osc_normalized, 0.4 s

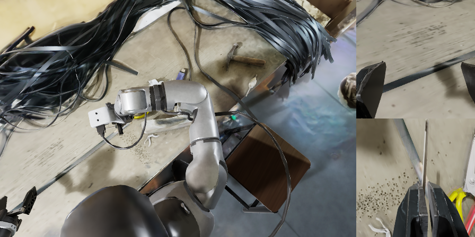R 303 -44 66, 16 39 -91, 93 -36 1, 5. L 290 276 116, 71 -33 -62, -36 -93 9, 80. Camera 49 -93 711, 22 -18 -96, -63 -77 0

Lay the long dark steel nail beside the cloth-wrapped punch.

[0.022, -0.300, 0.024, -0.024, 0.024, -0.338, 1.00, 0.000, 0.000, 0.000, 0.000, 0.000, 0.000, -1.00]
